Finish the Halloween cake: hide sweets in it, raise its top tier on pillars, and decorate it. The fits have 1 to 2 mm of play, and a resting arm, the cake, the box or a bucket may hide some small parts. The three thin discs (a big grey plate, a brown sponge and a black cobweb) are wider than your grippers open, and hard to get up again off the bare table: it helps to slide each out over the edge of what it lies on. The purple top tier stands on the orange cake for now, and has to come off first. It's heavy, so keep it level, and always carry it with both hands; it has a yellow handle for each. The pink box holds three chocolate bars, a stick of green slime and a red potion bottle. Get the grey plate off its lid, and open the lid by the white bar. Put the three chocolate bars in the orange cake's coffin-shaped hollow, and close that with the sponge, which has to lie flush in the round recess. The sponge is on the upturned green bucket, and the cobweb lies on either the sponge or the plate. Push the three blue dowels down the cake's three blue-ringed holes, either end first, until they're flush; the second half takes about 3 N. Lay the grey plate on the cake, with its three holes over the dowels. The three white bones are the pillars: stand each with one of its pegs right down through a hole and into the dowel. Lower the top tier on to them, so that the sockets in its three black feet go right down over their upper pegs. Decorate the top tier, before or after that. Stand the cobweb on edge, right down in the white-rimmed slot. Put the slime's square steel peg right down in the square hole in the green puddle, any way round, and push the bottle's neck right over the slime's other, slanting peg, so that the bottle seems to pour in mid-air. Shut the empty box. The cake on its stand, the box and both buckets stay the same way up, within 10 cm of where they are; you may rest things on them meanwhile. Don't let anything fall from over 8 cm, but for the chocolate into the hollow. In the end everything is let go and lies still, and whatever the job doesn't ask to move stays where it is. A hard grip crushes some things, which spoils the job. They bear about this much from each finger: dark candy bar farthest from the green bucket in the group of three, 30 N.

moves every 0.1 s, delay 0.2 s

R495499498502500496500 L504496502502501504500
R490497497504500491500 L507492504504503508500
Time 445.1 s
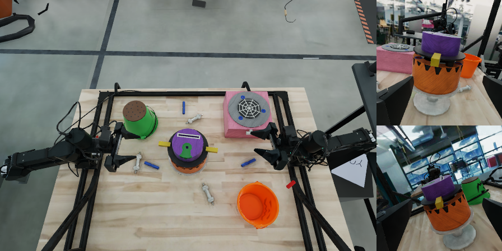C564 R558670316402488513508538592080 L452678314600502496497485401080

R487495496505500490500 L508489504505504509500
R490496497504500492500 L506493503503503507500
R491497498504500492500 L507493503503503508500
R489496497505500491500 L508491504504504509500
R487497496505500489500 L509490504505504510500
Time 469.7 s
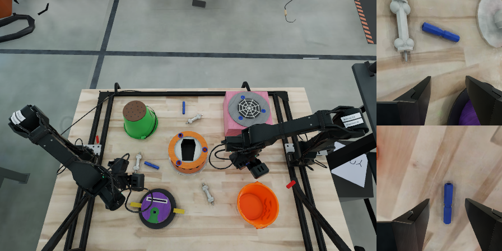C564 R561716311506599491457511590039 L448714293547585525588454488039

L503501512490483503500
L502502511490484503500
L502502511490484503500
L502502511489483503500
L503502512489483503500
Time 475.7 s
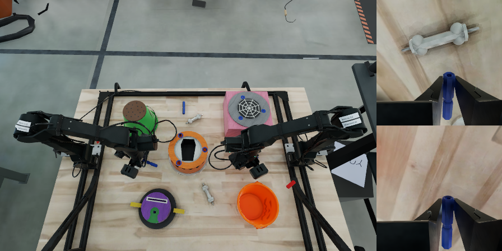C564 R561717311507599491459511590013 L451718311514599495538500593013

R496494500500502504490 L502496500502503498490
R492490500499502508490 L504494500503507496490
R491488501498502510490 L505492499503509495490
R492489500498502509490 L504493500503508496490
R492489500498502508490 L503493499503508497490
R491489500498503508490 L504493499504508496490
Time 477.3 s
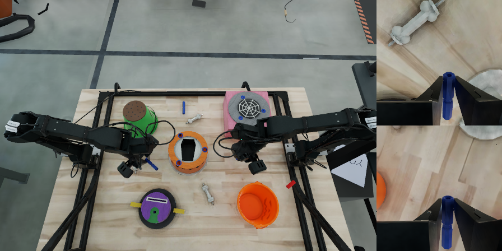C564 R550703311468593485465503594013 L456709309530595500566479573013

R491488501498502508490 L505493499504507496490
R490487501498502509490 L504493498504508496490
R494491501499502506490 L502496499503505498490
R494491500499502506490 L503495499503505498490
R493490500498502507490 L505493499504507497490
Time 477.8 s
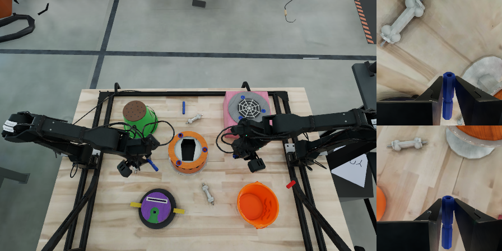C564 R546697312455588485468500595013 L458706308535594502572472563013

R491487501498502509490 L505492499504508496490
R492487501499502509490 L505492498505508496490
R495492501499502506490 L503495499503505498490
R494491501499502506490 L502495499503505498490
R493489501498502507490 L503493499504506497490
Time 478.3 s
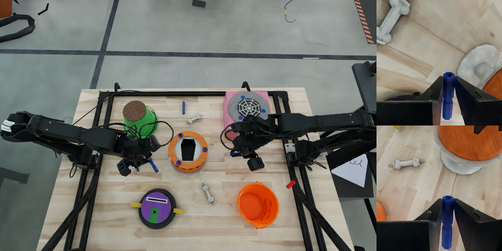C564 R542692312443581485471498596013 L460703308540592504577464553013

R492487501498502509490 L504493497505507497490
R492487501498502509490 L505492498505507496490
R494491500499502506490 L503494499503505497490
R494491500499502506490 L502495499504505498490
R493490501499502507490 L503494499505506497490
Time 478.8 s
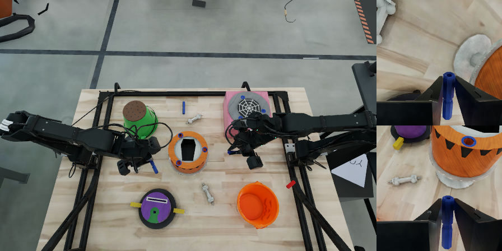C564 R539687313433572485475497597013 L462700307545589505580457541013

R491487501498502509490 L504492498505507496490
R492487501498502509490 L504492498505507497490
R495492501499502506490 L503495499504504498490
R494492501499502506490 L503495499504504498490
R492490501498502507490 L503493498505506497490
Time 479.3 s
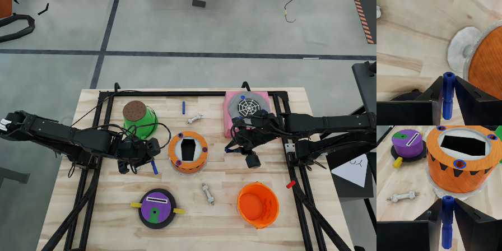C564 R535681313423562486479496598013 L463697306549587507582451529013

R490487500498502509490 L504492498506507496490
R491487501498502509490 L504492498506507496490
R494492501499502506490 L502495499503505498490
R494493501499502506490 L502495499504505498490
R492491501499502507490 L503493498505505497490
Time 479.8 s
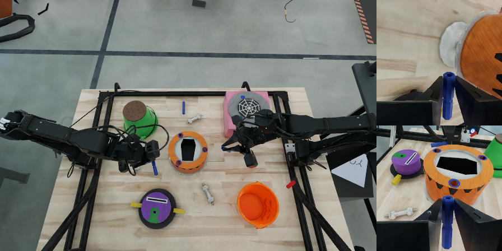C564 R531676313415551487482496598013 L465694305555583508582445517013

R490488501498502509490 L504491497506507497490
R490489501498503509490 L504492498506507497490
R489489502498503510490 L505492498507507496490
R488490502498503510490 L504491498507507496490
R488490501498502510490 L504491498507507496490
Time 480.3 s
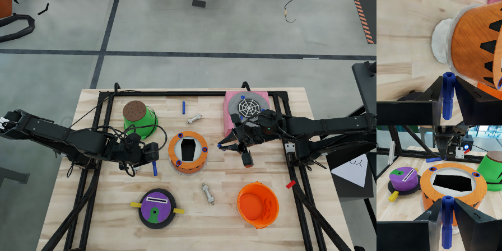C564 R527671314408538489487496599013 L467690304560580509580440502013

R490492501499502509490 L504492499506506497490
R489493501499503510490 L505492499507506496490
R487494501498503511490 L504490498508507496490
R486493502497503512490 L505489497510508496490
R492496502498502507490 L503493498506505497490
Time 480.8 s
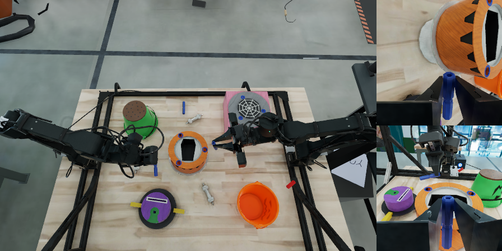C564 R521668314402521493492497600013 L469686303566574511575435485013

R492500501498502509490 L504492498507505496490
R489504502498504512490 L506489498510508495490
R490502501498503512490 L506490498509507496490
R496500500499501506490 L506490498509507496490
L506489498511508495490
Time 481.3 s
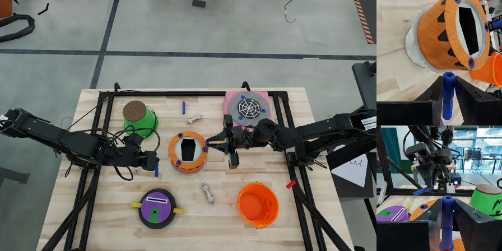C564 R515667315400502497497500600013 L471682302572568512567435465013

L506490498510507496490
L506490499510507496490
L507488499512507495490
L506491498510506495490
L506492499510506495490
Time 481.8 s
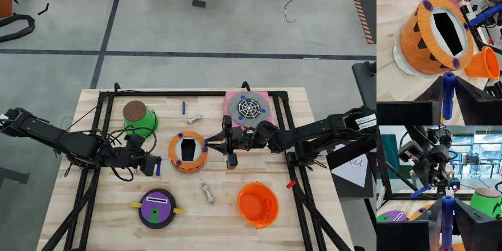C564 R515668315400501497497500600013 L475677301579560514557438447013

L508491498512507495490
L507492499510505497490
L507492499511505496490
L508492499513506495490
L506493500511504496490
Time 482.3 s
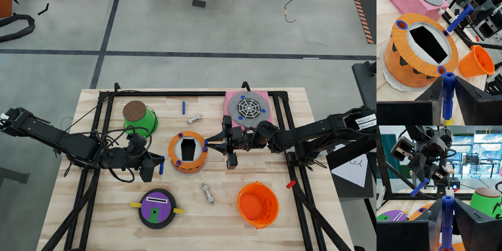C564 R515668315400501497497500600013 L478673300584552515546444432013

L506494500510504497490
L508494500511504496490
L508495499511504496490
L507495500511503496490
L507496500511503496490
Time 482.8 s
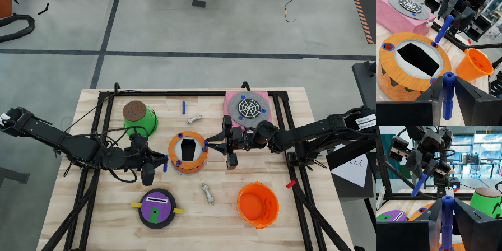C564 R515668315400501497497500600013 L482669300589542516535457417013

L507495500511503496490
L505498501507502498490
L504499500507502498490
L505499500509502498490
L506498500509502497490
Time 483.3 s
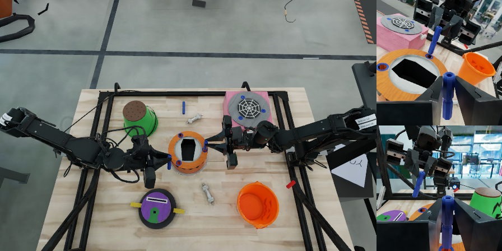C564 R515668315400501497497500600013 L485667300592535517529467410013

L506499501508502497490
L504500501506501498490
L503500501506501498490
L504501500507501498490
L505501500508501498490
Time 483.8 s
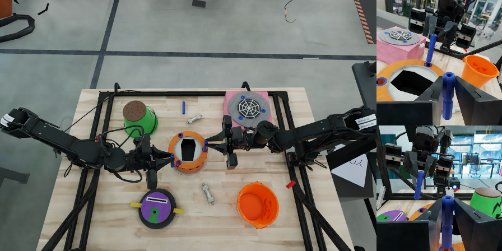C564 R515668315400501497497500600013 L487666300594528518525478406013

L505501500508501498490
L504500500507501498490
L504501501507501498490
L504502500508500498490
L504503501508500497490
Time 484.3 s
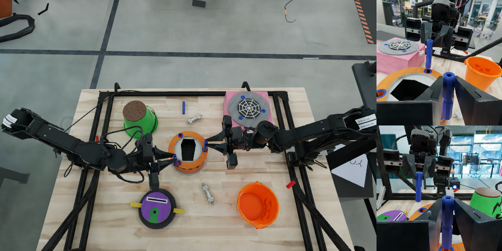C564 R515668315400501497497500600013 L490666300596522519522490403013

L504503500508501497490
L503503501507501498490
L501502500504500499490
hold
hold
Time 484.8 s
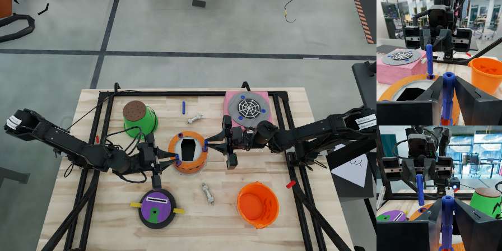C564 R515668315400501497497500600013 L491667300597516520520501402013

hold
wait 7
R500503500500501500490 L501502501
R500506501 L501505501
R500508499 L501506501
R500508500 L501507500499500500490
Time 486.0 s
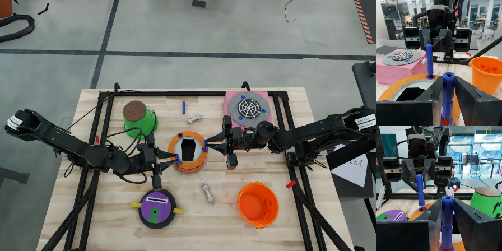C564 R515669314400501497497500600013 L491668300597516521521501402013

R500507500 L500507500
R500508501 L500506500
R500508500 L500506500
R500509500 L500505500
R500508500 L500506499
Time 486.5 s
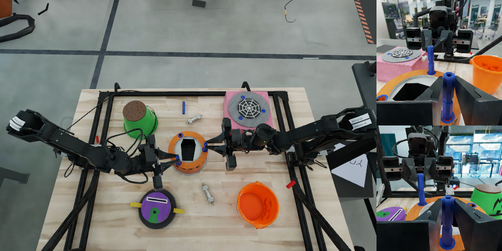C564 R515673315400501497497500600013 L491671301597515521521500402013

R500508501 L500505499
R500506500 L500507500
R500506499 L500509500
R500505500 L500510500
R500506499 L500510499
